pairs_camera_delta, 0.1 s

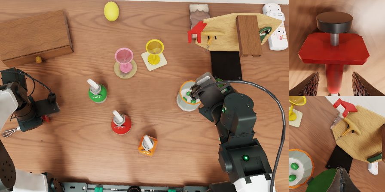R 194 -32 692, -3 -68 73, 70 -54 -47, 0. L -385 87 864, -16 38 91, 45 85 -27, 41. Camera 869, 0 -32 -95

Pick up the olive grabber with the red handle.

R: position x=+0 y=-1 z=-2 rotation rx=+0.5 ry=-0.1 rz=+0.0 | L: position x=+0 y=+2 z=+7 rotation rx=-1.1 ry=+0.7 rz=+0.8 grip=-1
